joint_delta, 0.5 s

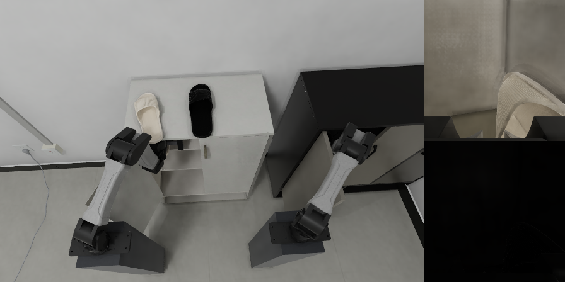R joints -38 167 95 59 -37 83, 545 -590 -162, 98 0 -18, -18 2 -98, 29. L joints -25 160 72 74 -24 85, 535 212 -172, 98 0 -22, -22 1 -98, 29. Camera -136 -44 827, 50 -2 -87, -5 -100 -1

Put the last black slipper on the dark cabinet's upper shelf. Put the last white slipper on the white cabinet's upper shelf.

R500503504486498497502 L500503500501498500501
